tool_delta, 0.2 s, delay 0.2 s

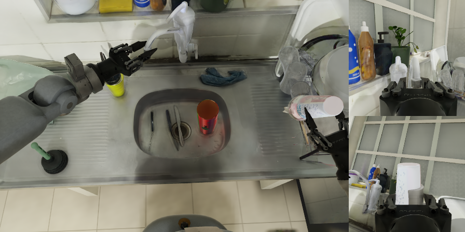R 379 594 297, -37 -23 90, 93 -20 33, 63. L -70 588 489, 77 11 63, 63 0 -78, 34. Camera 955, 0 91 41, 100 0 0

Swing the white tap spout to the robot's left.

R512471509498506490489 L502459502494501501499
